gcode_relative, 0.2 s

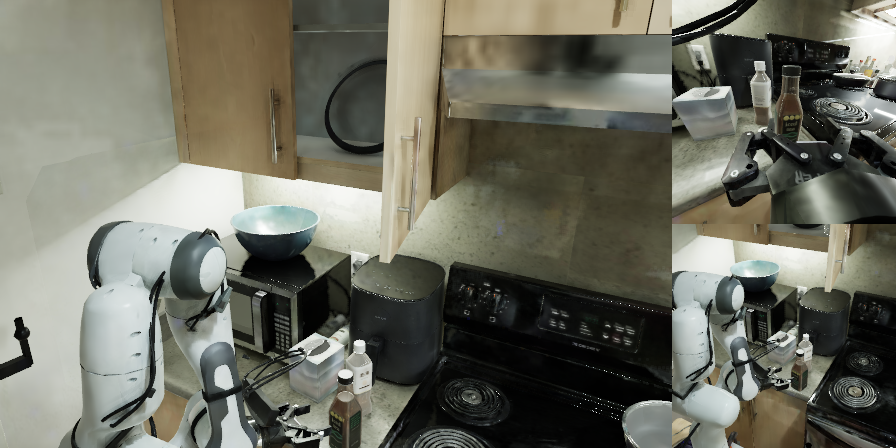R 439 -87 135, 87 -48 -15, -47 -88 5, 89. Camera -381 -558 965, 83 44 -35, 46 -89 0

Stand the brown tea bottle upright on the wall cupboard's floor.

G91 G1 X0.4 Y-0.1 Z1.1 A0.1 B-0.1 C0.1 S88.8
